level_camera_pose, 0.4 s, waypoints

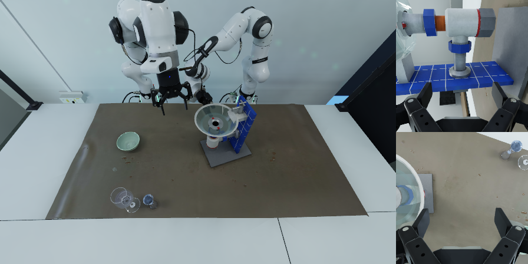R -80 461 431, 12 94 -32, -94 0 -33, 87. L 104 704 656, 46 13 -88, -4 99 13, 87. Camera 878, 2 81 59, 100 -2 0
R480615358512594468406500467087 L526676414546513412496599513087

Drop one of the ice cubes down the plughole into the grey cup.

R478615357512594468407500464088
